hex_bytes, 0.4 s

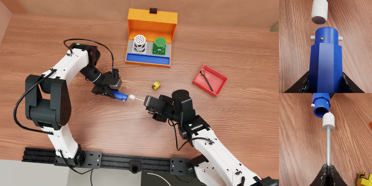R 49 706 189, -68 58 45, 33 -30 89, 5. L -104 721 236, 59 70 -40, -31 -26 -91, 32. Camera 814, 1 95 32, 100 -1 0

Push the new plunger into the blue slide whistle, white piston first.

7AD7D282B82C865851FFF800800800800800800FFF
